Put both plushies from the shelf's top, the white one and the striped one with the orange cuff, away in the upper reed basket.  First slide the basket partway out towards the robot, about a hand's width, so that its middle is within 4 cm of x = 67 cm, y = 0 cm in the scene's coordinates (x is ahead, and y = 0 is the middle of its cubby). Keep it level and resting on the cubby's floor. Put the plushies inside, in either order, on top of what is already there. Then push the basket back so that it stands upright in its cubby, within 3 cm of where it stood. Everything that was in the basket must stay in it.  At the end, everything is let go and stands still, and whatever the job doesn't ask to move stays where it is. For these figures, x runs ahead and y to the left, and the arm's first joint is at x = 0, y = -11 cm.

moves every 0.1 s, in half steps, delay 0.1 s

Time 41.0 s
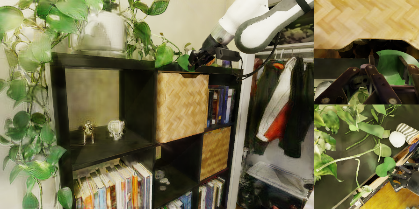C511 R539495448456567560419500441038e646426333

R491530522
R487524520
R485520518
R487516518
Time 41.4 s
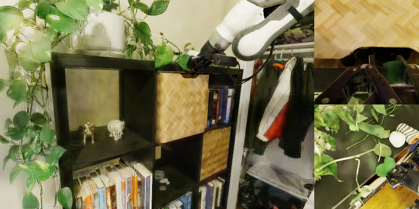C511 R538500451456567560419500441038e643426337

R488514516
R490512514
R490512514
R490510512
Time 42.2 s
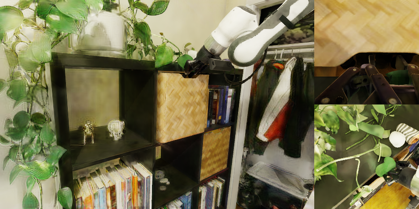C511 R536504454456567560419500441038e639426342

hold
hold
R499510504
R497520507
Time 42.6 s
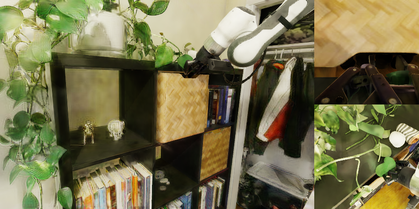C511 R535504455456567560419500441038e638426343

R492526513
R487530520
R490526516489500492500
R495520507478500485500
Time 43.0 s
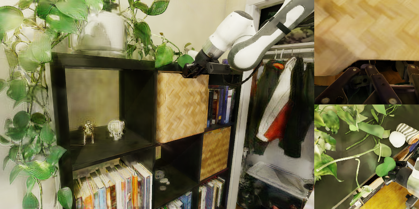C511 R535507456457567560419500441038e637426345

R501518494466498475500
R501514482459496470500
R502512473455494466500
R506512469453494467500
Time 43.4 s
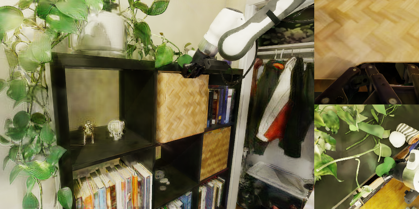C511 R536510457467581548418500443038e637426349

R509514466453494467500
R513516462451494467500
R517518449451494469500
R523518438451496471500
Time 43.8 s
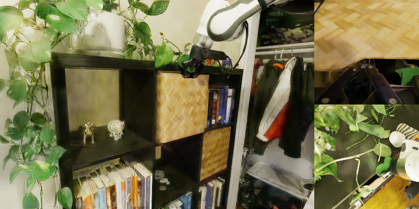C511 R538509455479592533418502443038e636427353

R533514424453496472500
R541512411453496472500
R550512398453496472500
R556510389455496470500
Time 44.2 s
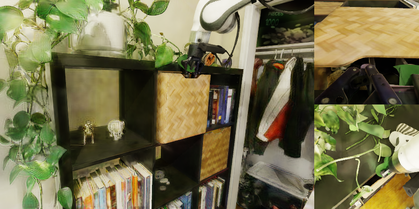C511 R540509452489598517418501443038e634428358

R560510384462496475500
R559512380469496480500
R561512378474496486500
R566510373476494487500
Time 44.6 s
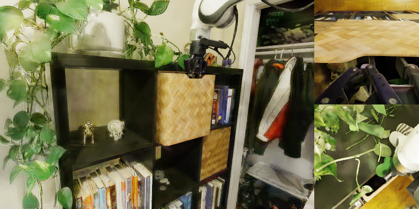C511 R544509445497600507418501443038e634428358

R571510366478494487500
R575508364480494489500
R572506370482494488500
R569506381484494490500
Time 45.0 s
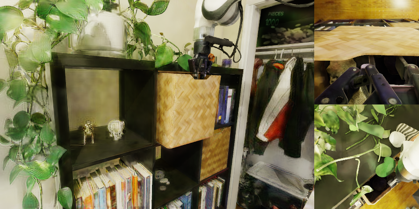C511 R549509436500600502417501444038e636427353

R563508392485494492500
R560508398485492494500
R558510400485492494500
R558510400485492494500
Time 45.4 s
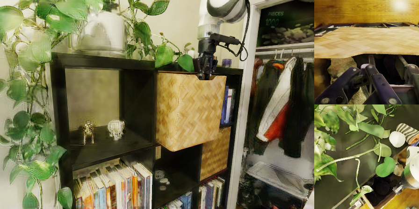C511 R552508431500600502417501444038e639426347

R560512400487492494500
R562512398487492492500
R540512427487492494500
R518512459489492496500
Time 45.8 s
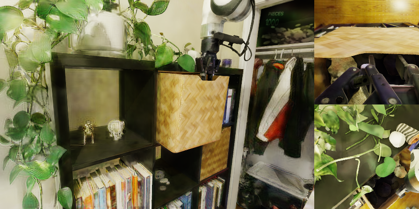C511 R554508428500600503417501444038e640425344

R515512463489492496500
R500510484492492497500
R484508504492492499500
R479484511494492499500
R478460513494492499500
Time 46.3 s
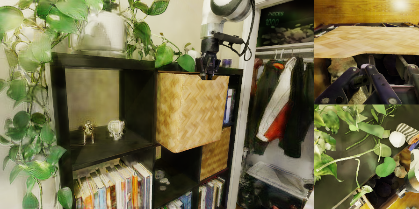C511 R553508429500600503417501444038e640425344

R486444504494492499500
R493432493493494497500
R498434488493494497500
R500442486493494497500
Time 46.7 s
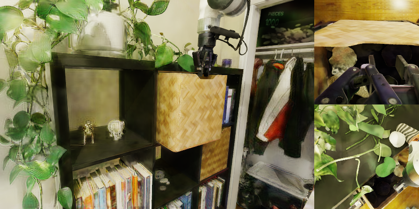C511 R551501433499600503418501443038e638426348

R502460486493494497500
R502474486493494497500
R502486486493494497500
R504494483493494497500
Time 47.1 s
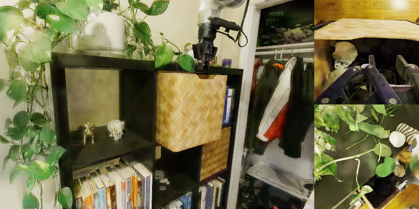C511 R550494433499600503418501443038e638426348

R504498483493494497500
R504498483493494497500
R506498483493494497500
R506498483493494497500
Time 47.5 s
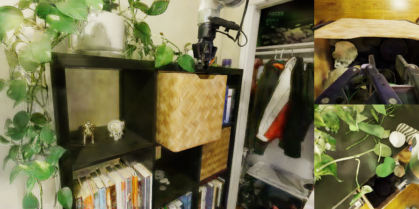C511 R551494433499600502418501443038e638426348

R502498484496494499500
R498498488
R499500492
R499500494
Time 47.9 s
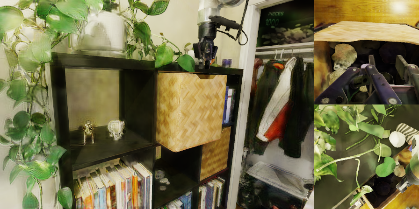C511 R551494431501600501419501441038e638426348

hold
hold
hold
R503468510503484504540
